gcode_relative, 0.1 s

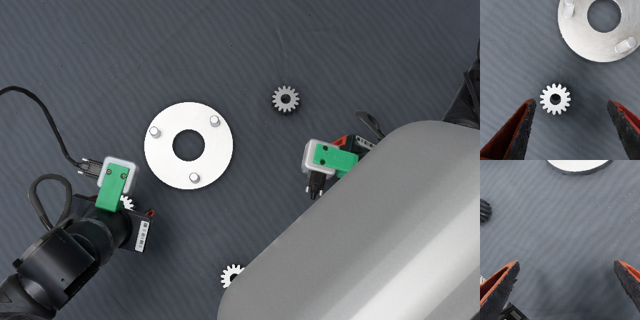R 182 -114 60, 37 39 -84, 52 -84 -16, 90. L 356 116 73, 17 -32 -93, -87 -49 1, 67. Camera 198 42 921, 11 -11 -99, -70 -71 0

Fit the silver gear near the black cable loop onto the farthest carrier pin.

T2 G91 G1 X3.1 Y0.3 Z-0.7 A0.2 B-0.3 C-0.7 S66.9
